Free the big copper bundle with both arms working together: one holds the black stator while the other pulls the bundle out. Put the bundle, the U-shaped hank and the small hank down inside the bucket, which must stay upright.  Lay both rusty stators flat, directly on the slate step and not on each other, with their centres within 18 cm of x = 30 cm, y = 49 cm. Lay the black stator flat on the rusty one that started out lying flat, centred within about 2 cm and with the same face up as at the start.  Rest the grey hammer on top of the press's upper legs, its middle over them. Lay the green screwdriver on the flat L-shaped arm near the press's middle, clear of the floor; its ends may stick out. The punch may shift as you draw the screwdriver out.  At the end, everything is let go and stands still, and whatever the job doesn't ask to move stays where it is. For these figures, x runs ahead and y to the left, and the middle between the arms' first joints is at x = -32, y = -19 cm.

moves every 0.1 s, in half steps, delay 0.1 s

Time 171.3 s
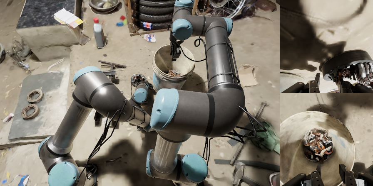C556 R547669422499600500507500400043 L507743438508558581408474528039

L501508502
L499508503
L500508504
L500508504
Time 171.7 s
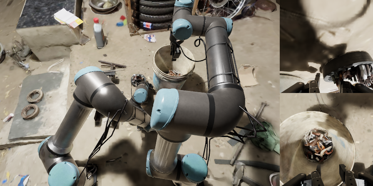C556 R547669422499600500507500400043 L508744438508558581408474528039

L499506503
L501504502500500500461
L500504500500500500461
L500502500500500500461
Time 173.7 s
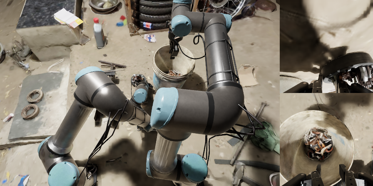C556 R544665423499600499501499400043 L507744439508558581407474528027

R397390537490552503500
R394386539490554503500
R394386539488554504500
R403398534490548503500
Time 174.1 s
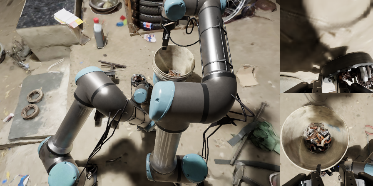C556 R532652428497600495481495402043 L507744439508558581407474528027

R414408530490544503500
R439436521494530501500
R459460513496520502500
R477480508498510501500
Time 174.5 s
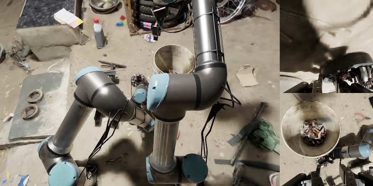C556 R522641432495600492463491407043 L507744439508558581407474528027

R488490504
R494496501
hold
hold
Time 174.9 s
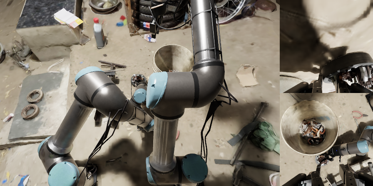C556 R520639433494600492460490409043 L507744439508558581407474528027

hold
R496508505498504501500
R490532515497510499500
R478566530495520498500
R464610547490532499500
R450656559487544498500
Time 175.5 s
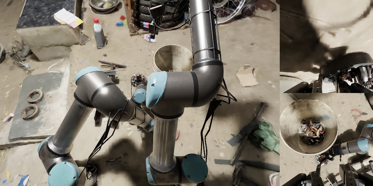C556 R519642434494599491457489410043 L507744439508558581407474528027

R437696564485556497500
R427730562482564496500
R441686546486552496500
R436702537484556495500
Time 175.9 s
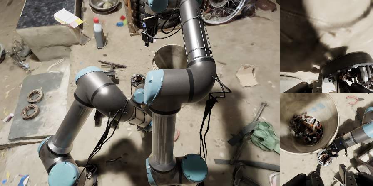C556 R512664442493599487439485422043 L507744439508558581407474528027

R431716528483560493500
R425738517482564492500
R439692510485552492500
R440694498485552492500
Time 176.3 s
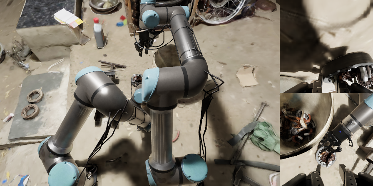C556 R504689446491598482421482441043 L507744439508558581407474528027

R444688489485550492500
R445684482486548491500
R452666478486544491500
R462630480489534492500
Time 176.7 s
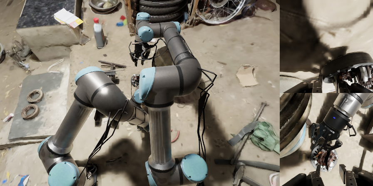C556 R497711445490597478410482460043 L507744439508558581407474528027

R476586485493522495500
R485552490495514496500
R493528495497506499500
R496514497
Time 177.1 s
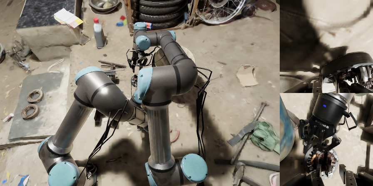C556 R493723443490596475406483471043 L507744439508558581407474528027

R499508498
R499506498
R500504500
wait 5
R499510498500504500500
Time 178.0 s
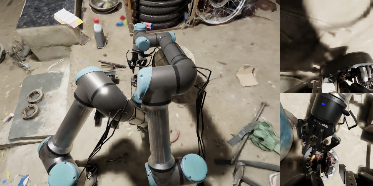C556 R493725443490596475406483472043 L507744439508558581407474528027

R499520498
R498526496500508500500
R498532496500508500500
R498528496500508500500
R498528496
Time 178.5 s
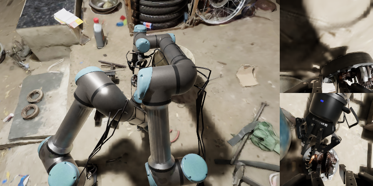C556 R492727443489596475405483474043 L507744439508558581407474528027

R497526495
R497524495
R499522494
R499520494
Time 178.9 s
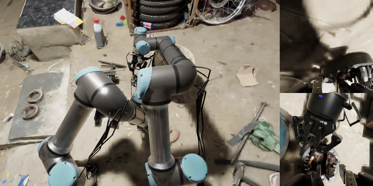C556 R492730442489596476405483476043 L507744439508558581407474528027

R497518495
R498514496
R498514496
R498512496
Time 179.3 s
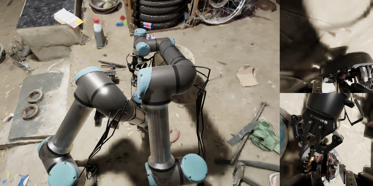C556 R492733442489596476405483476043 L507744439508558581407474528027

R498512496
R497512495
R497510495
R498510496
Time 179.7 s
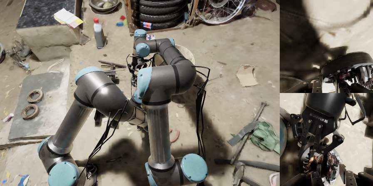C556 R492734442489596476405483476043 L507744439508558581407474528027

R498508496
R498508496
R498508496
R498510496
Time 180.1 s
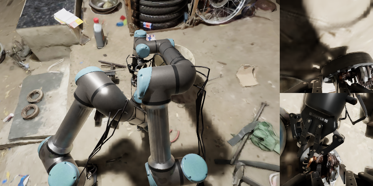C556 R492735441489596476405483476043 L507744439508558581407474528027

R498510496
R498510496
R498510496
R498508496
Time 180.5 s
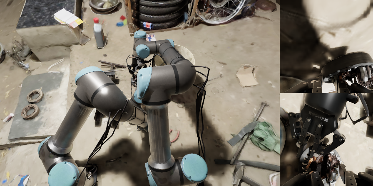C556 R492736441489596476405483476043 L507744439508558581407474528027

R498506496499500498485
R500504496499500498485
R500502496499500498478
R501500497500500500478
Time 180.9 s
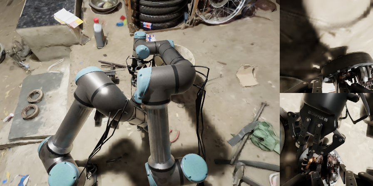C556 R492737441489596475405483476036 L507744439508558581407474528027

R501500497500500500485
R501500497500500500487
R501500497500500500479
R501498497500500500480
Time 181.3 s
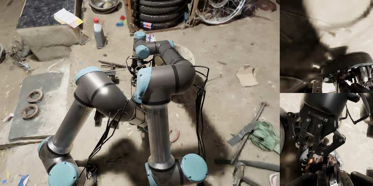C556 R492737441489596475404483476018 L507744439508558581407474528027

R499498498500500500485
R499498498500500500485
R499498498500500500485
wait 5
R499490498
R500484500
R500472500
R498462501
R494436510
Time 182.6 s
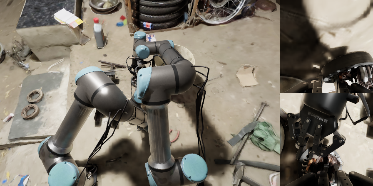C556 R492736440489596475404483476015 L507744439508558581407474528027

R490414519
R484396525
R481382528
R495362521505486502490
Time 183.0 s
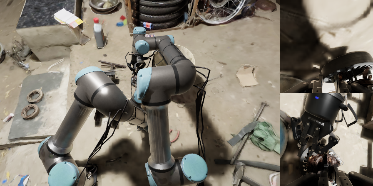C556 R491728442489596475404483476014 L507744439508558581407474528027

R509348513510474501490
R526334502516460500490
R538324495519450501490
R534362495516460500490
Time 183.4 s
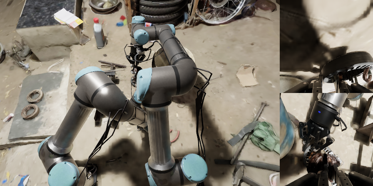C556 R491711444491597477407483467014 L507744439508558581407474528027

R537360494516456500490
R539356493517454502490
R544344492519450501490
R547330491522446502490
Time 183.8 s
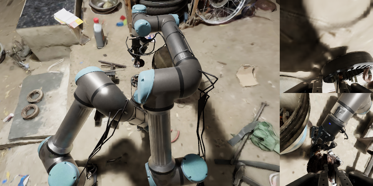C556 R495694443494598482415485449014 L507744439508558581407474528027

R549322490522444502490
R538362491516456500490
R540360490516456500490
R536372492516458500490
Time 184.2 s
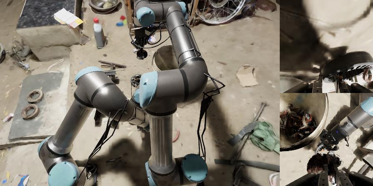C556 R501675442496599489429490430014 L507744439508558581407474528027

R536372492516460500490
R528402494513470500490
R520432494509480500490
R512458496504488500490
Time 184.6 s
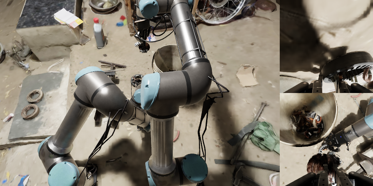C556 R505661442497600494441494420014 L507744439508558581407474528027

R507476496503494501490
R504486498
R504490498
R502492499
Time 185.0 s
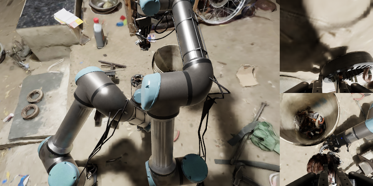C556 R506658441497600496444495417014 L507744439508558581407474528027

R502494499
R502494499
R500494500
R500494500
R500494500
R500494500
R501496497
R501496497
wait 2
R520502499502498499490
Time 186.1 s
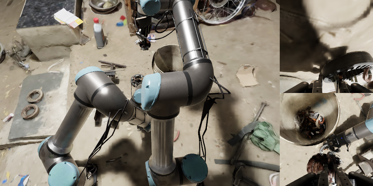C556 R506657441497600496444495417014 L507744439508558581407474528027

R565510494502494499490
R628522485505488497490
R686534470507482496490
R722546453507478496490
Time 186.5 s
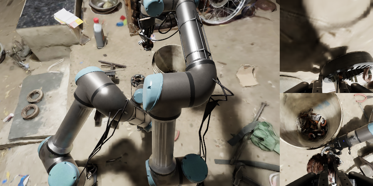C556 R512658441497600497446496416014 L507744439508558581407474528027

R723550441506476494490
R684546442504480495490
R626534455503486496490
R575522471501492497490
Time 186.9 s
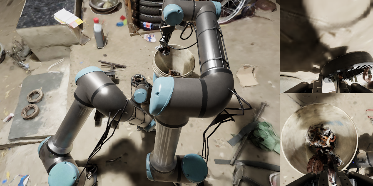C556 R538664435499600499454499411014 L507744439508558581407474528027

R539512484
R520506491
R510502497
R506500499
